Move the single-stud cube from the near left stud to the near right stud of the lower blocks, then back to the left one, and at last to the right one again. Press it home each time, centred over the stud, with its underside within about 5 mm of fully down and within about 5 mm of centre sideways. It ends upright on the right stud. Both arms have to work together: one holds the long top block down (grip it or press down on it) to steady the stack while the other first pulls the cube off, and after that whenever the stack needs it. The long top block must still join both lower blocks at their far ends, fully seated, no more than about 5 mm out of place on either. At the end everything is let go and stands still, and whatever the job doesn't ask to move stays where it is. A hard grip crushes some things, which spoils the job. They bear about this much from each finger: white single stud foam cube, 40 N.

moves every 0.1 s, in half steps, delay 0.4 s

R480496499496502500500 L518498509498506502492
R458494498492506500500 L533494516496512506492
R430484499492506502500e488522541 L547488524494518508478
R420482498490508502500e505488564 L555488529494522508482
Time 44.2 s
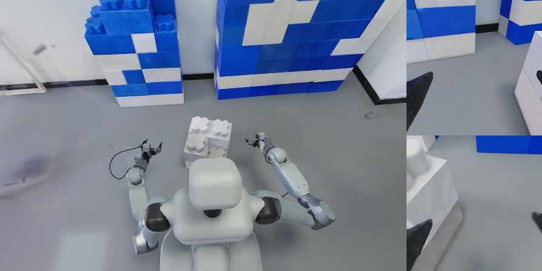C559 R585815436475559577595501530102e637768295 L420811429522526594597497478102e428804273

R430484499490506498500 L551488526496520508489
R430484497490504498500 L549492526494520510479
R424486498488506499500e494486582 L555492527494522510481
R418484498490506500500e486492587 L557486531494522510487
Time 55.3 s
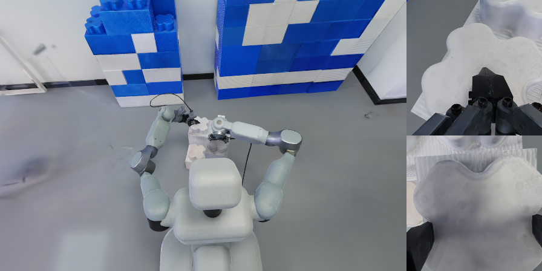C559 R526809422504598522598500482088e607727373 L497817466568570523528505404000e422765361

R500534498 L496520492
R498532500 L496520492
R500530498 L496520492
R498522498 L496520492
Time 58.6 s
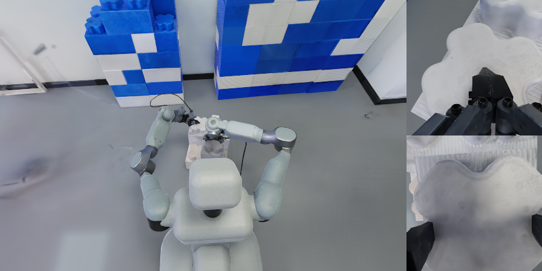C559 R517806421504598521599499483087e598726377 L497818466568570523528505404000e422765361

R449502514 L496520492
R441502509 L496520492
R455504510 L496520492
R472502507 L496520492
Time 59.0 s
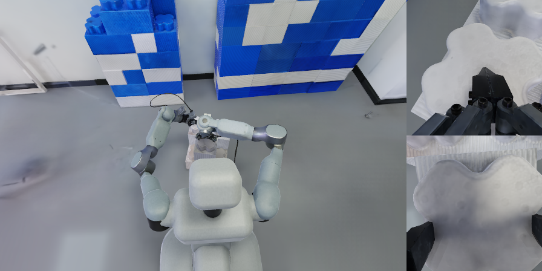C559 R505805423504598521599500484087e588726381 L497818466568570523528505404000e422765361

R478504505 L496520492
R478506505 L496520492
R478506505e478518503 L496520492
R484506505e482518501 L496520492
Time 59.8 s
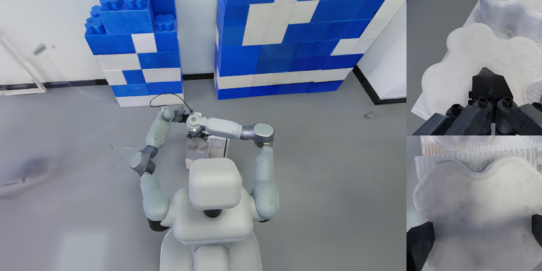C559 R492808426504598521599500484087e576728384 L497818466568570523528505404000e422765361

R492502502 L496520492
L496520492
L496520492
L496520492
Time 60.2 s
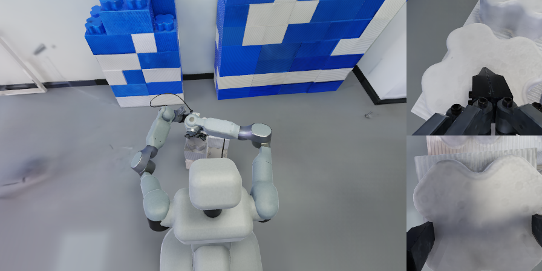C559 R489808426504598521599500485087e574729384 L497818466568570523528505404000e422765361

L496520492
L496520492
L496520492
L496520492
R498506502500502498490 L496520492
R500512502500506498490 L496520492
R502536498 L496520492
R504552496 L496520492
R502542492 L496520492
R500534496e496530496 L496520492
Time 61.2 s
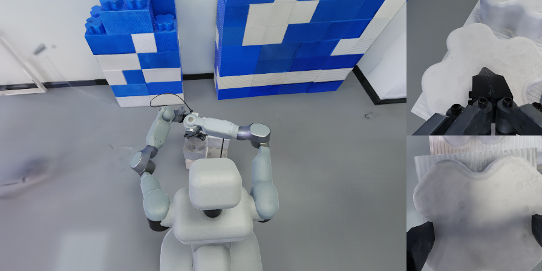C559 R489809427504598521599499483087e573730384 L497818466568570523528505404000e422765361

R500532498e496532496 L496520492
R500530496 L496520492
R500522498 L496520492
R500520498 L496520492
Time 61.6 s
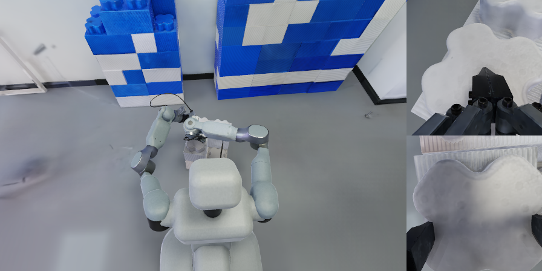C559 R489817427505597522598499482087e572734384 L497818466568570523528505404000e422765361

R502520498500500498504 L496520492
R504516502 L496520492
R506516506498500500490 L496520492
R506516508 L496520492
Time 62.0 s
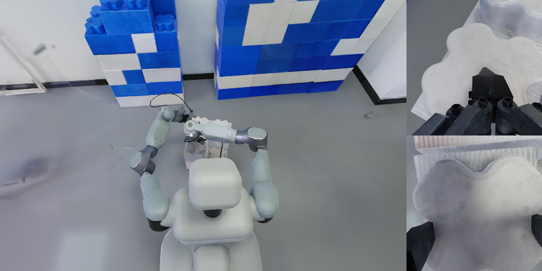C559 R489822426505598521598499482087e571738384 L497818466568570523528505404000e422765361

R506518506 L494520492
R506516500 L494520492
R504514496 L496520494
R504514494 L496520494
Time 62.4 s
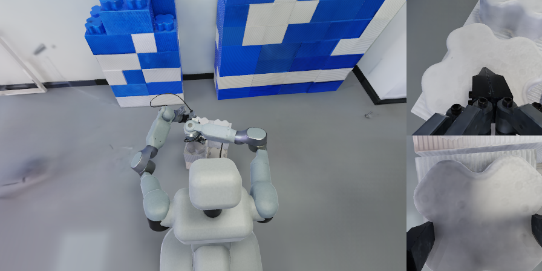C559 R489823429505597522598499483087e571738384 L497818466568570523528504404000e422765361

R504514494 L494520494
R504512494 L494520494
R504512494 L496520494
R504514494 L496520494
R504514494 L494520494
R500496494 L494520494
R498480494 L496520494
R497454486 L496520494
R495432484 L494520494
R494420492502498500504 L494522492
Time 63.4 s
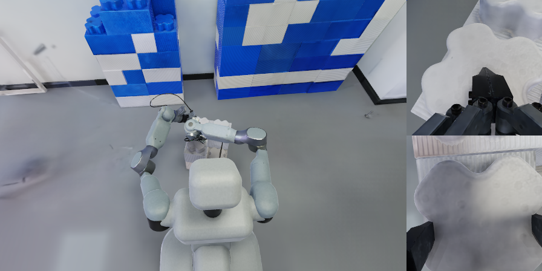C559 R489823429505597522598499483087e571738384 L497818466568570523528504404000e422765361

R500428492 L494520492
R529448489502500502490 L494520494
R557464489502500502504 L492520494
R551482490 L492520494
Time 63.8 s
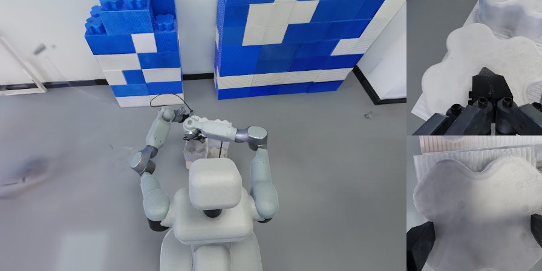C559 R489813426506598521598498483087e573734384 L497817466568569523528504404000e422765361

R549488488500498498490 L494520494
R561494485 L494520494
R577494490500500500504 L492520494
R551496490 L492520494
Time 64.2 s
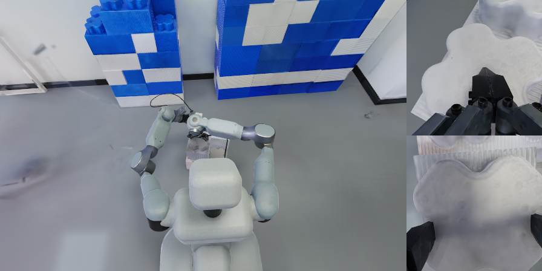C559 R497806425505598521598499483087e581729383 L497817466568569523528504404000e422765361

R549500490 L494520494
R553502488 L494520494
R558504493 L492520494
R544504492e539484482 L492520494
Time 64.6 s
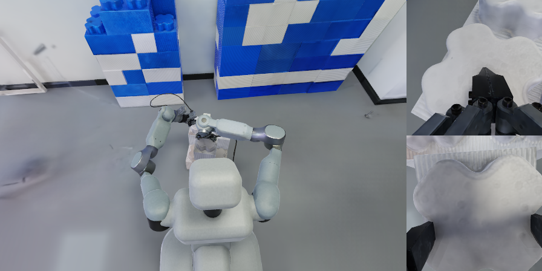C559 R509805422505598521599498483087e592728380 L497817466568569523528504404000e422765361

R528504493e527480487 L494520494
R526502495 L494520494
R522502495 L492520494
R522504497 L492520494
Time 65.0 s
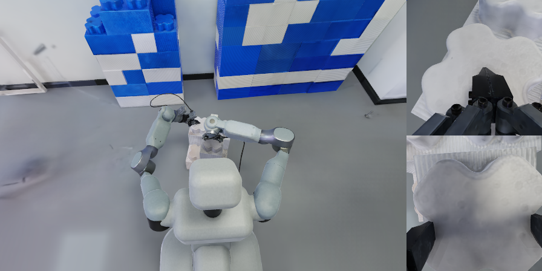C559 R518806421504598521599499484087e600727376 L497817466568569523528504404000e422765361

R518504499 L494520494
R516504497 L494520494
R516506497e512486493 L492520494
R516506497e512484493 L492520494
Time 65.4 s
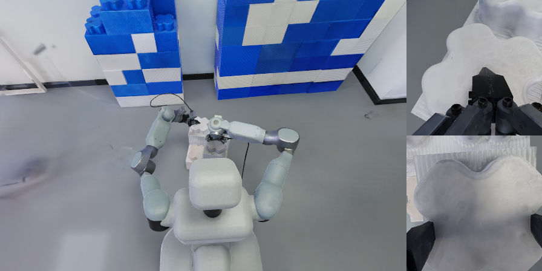C559 R523807420505598521599499484087e605726374 L497817466568569523528504404000e422765361

R518502499 L494520494
R510500498 L494520494
L492520494
L492520494
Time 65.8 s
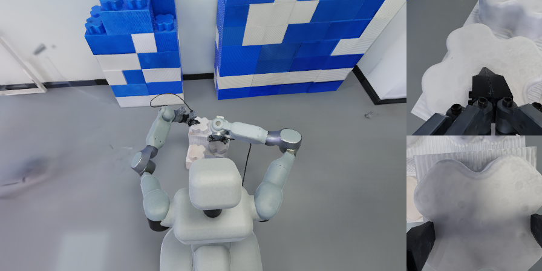C559 R526809419505598521599499484087e607725373 L497817466568569523528504404000e422765361

L494520494
L494520494
L492520494
L492520494
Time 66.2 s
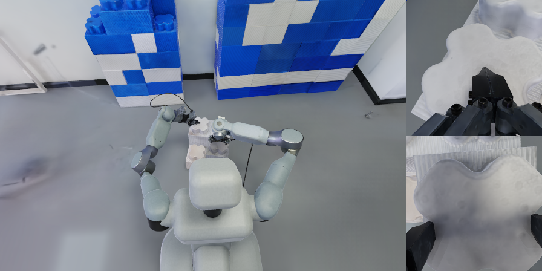C559 R527809419505598521599499484087e608725372 L497817466568569523528504404000e422765361

L494520494
L494520494
R498506498 L492520494
R496514494500498498500 L492520494
R498540494 L494520494
R496558494 L494520494
R500546494 L492520494
R500536498 L492520494
R498536500 L494520494
R500532496 L494520494
R500524496 L492520494
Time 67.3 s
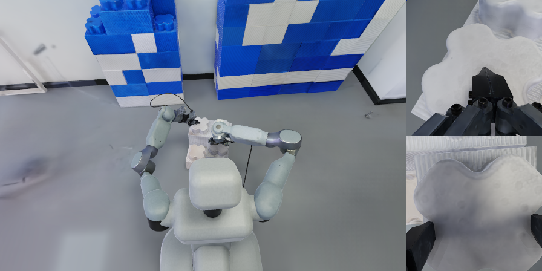C559 R527816419505598521599498485087e607727373 L497817466568569523528504404000e422765361

R498522498 L492520494
R498516498 L494520494
R500514502 L494520494
R502514506 L492520494
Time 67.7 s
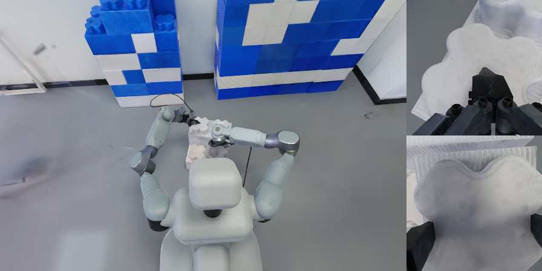C559 R527822419505598521599498485087e607730373 L497817466568569523528504404000e422765361

R502514508 L492520494
R502516508 L494520494
R504516508 L494520494
R504516504 L492520494
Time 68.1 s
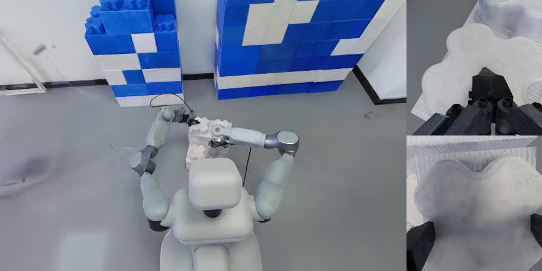C559 R527823420505598522599498484087e606730373 L497817466568569523528504404000e422765361

R502514498498500500490 L492520494
R500512496 L494520494
R500512494498500500504 L494520494
R500512494 L492520494
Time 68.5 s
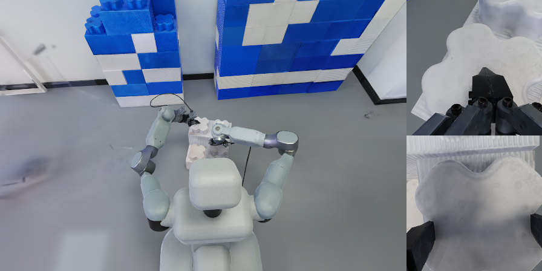C559 R527824423505597522599498484087e606731373 L497817466568569523528504404000e422765361

R500512494498500500490 L492520494
R500512494 L494520494
R500512494498500500504 L494520494
R500512494 L492520494
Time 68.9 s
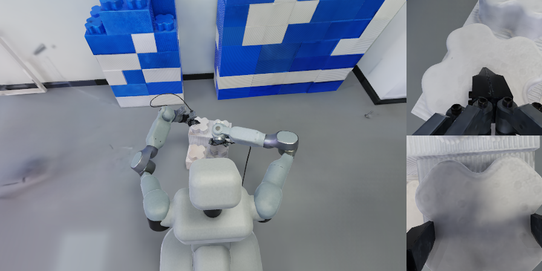C559 R527824423505597522599499484087e606731373 L497817466568569523528504404000e422765361

R500504496500500500515 L494516496498500502500
R500498500500500500515 L496512498500500500500
R500490498500500500511 L496504498
R500482498 L496496496
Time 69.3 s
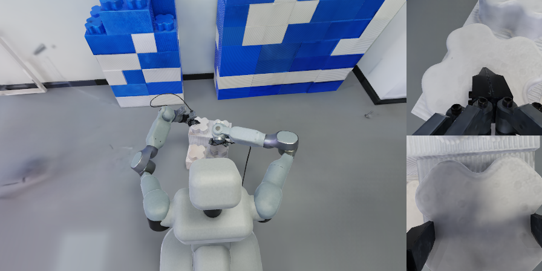C559 R527824423505597522599499484087e606731373 L497817466568569523528504404000e422766361

R502454494506500498500 L490474492
R504430490512500499500 L484456489
R513422483514498499500 L475442485
R525426477514498499500 L467440476
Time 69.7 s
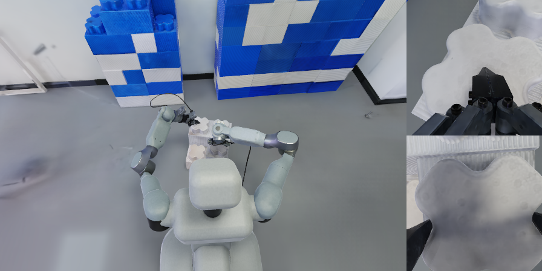C559 R527823423505597522599499485100e607729373 L497817465568569523528505404000e421765361

R541440472512498499500 L459448470
R550450466510498498500 L457454468
R531472477506500498500 L475476479
R506490492 L494492492e486492495
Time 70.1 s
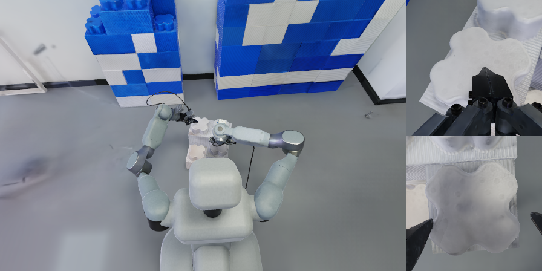C559 R531809420506595530599498484100e612724369 L491808462568570523528504404000e415763358

L506500494e494494500
hold
hold
hold
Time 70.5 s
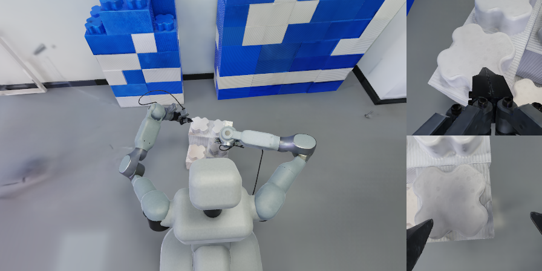C559 R538802415507594535599498485100e619721364 L486802458568569523528504404000e409762355

hold
hold
hold
hold
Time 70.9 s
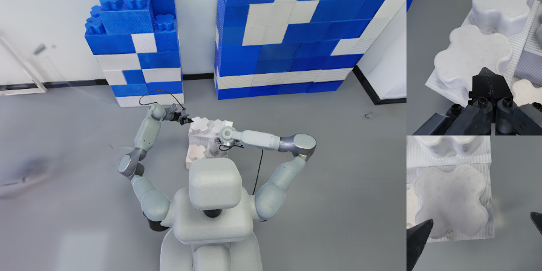C559 R538802415507593535599498484100e619721364 L486802458568570523528504404000e408761355

hold
hold
hold
hold
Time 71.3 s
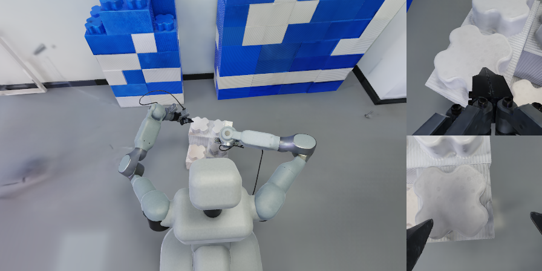C559 R538802415507593535599498485100e619721364 L486802458568570523528504404000e408761355

hold
hold
hold
hold
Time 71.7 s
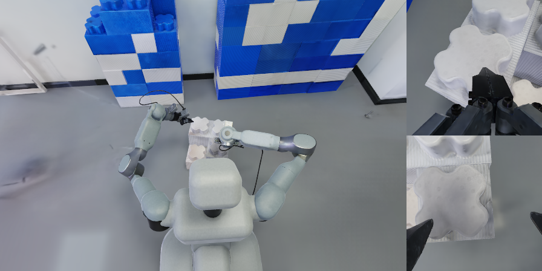C559 R538802415507593535599498485100e619721364 L486802458568570523528504404000e408761355

hold
hold
hold
hold
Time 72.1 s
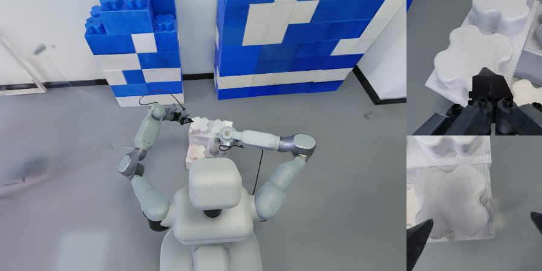C559 R538802415507593535599498485100e619721364 L486802458568570523528504404000e408761355

done
